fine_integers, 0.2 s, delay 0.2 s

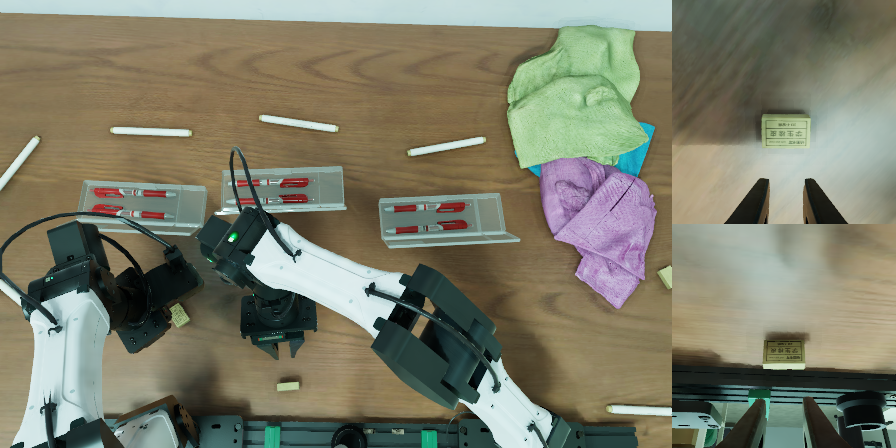R 130 100 76, -49 -6 -87, 11 -99 1, 17. L 180 287 69, 12 -18 -98, -80 -60 1, 17. Camera 37 40 930, 32 -2 -95, 1 -100 2
12954,9951,7560,30015,1623,-7883,1662,18022,28747,6924,26999,-13455,2927,1688

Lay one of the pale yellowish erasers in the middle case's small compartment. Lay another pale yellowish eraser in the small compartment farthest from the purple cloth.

12869,9740,6759,29947,1338,-8135,1562,18213,28262,6761,26777,-13403,3341,1552
